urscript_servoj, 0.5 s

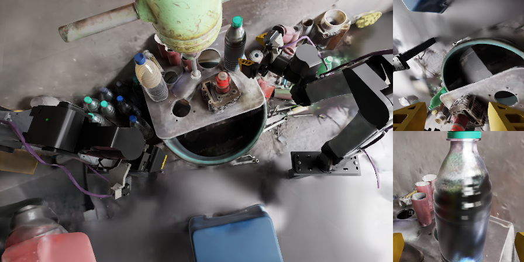R joints 25 100 28 68 -27 -2, 346 -114 156, 61 79 -6, 79 -61 1, 92. L joints -99 57 70 -78 -2 103, -23 158 242, -2 -42 -91, 35 85 -40, 50. Camera -126 -9 812, 29 10 -95, 2 -100 -9
servoj([0.4382, 1.7406, 0.4848, 1.1815, -0.4718, -0.0395]) # right
rq_move(2) # right
servoj([-1.7212, 0.9984, 1.2142, -1.3564, -0.0407, 1.7969]) # left
rq_move(119) # left

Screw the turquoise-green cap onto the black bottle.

servoj([0.4348, 1.7196, 0.4704, 1.1580, -0.4704, -0.0501]) # right
rq_move(0) # right
rq_move(117) # left
